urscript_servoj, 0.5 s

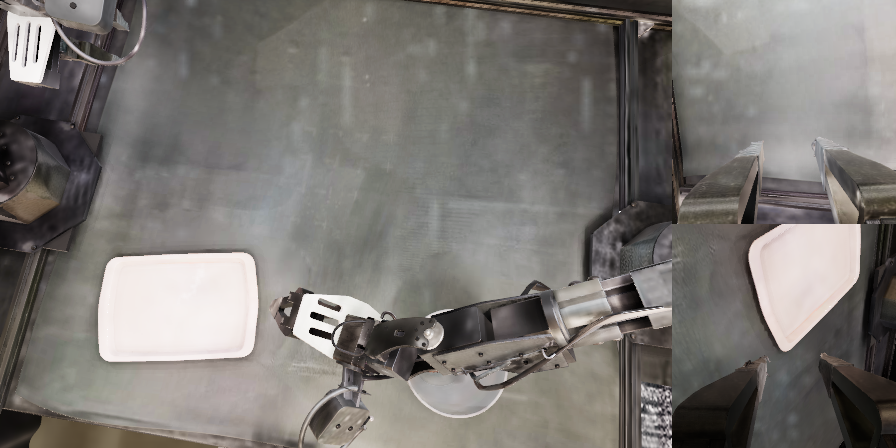R joints 24 14 20 -56 25 -12, -134 38 106, 8 71 -70, 11 69 71, 33. L joints 32 -42 43 3 64 34, 138 280 207, 25 -35 -90, -96 2 -28, 33. Camera -162 -25 698, 24 4 -97, 15 -99 0
servoj([0.4145, 0.2380, 0.3408, -0.9838, 0.4338, -0.2065]) # right
rq_move(125) # right
servoj([0.5664, -0.7411, 0.7437, 0.0531, 1.1181, 0.5980]) # left
rq_move(126) # left

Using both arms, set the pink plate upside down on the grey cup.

servoj([0.3786, 0.3102, 0.3411, -1.1222, 0.3627, -0.2544]) # right
rq_move(121) # right
rq_move(128) # left
